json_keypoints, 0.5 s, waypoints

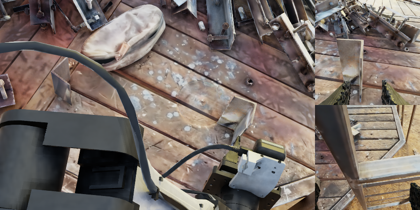R 281 -273 310, 82 1 -57, 1 -100 0, 94. L 310 -94 103, 96 18 -24, 19 -98 3, 35. Camera 1 -5 713, 43 10 -90, 48 -87 13
{"right": {"points": [181.7, -274.7, 378.6, 279.9, -216.3, 310.7, 281.2, -330.3, 310.2]}, "left": {"points": [194.8, -115.5, 130.9, 314.7, -121.3, 103.5, 304.3, -67.4, 101.7]}}

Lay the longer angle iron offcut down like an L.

{"left": {"points": [233.4, -104.8, 113.5, 352.2, -111.3, 82.1, 342.7, -58.1, 81.8]}}
